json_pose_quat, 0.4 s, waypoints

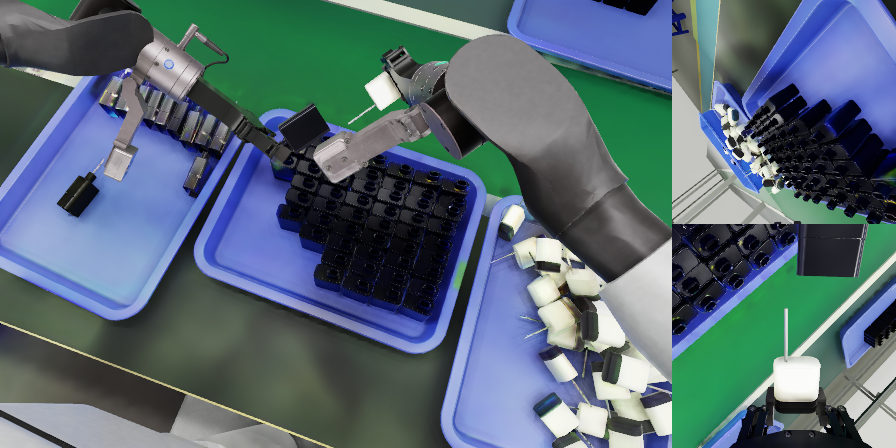R 564 -63 219, 56 35 -75, 36 71 60, 37. L 440 62 170, -12 -85 -51, 57 36 -74, 11. Camera 156 -113 763, 33 11 -94, 32 -95 0
{"right": {"position": [0.564, -0.063, 0.219], "rotation": [0.233, 0.270, 0.896, 0.265], "gripper": 0.037}, "left": {"position": [0.440, 0.062, 0.170], "rotation": [0.096, 0.290, 0.820, -0.483], "gripper": 0.011}}

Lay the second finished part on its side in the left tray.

{"right": {"position": [0.569, -0.046, 0.223], "rotation": [0.233, 0.280, 0.890, 0.275], "gripper": 0.000}, "left": {"position": [0.441, 0.062, 0.170], "gripper": 0.000}}
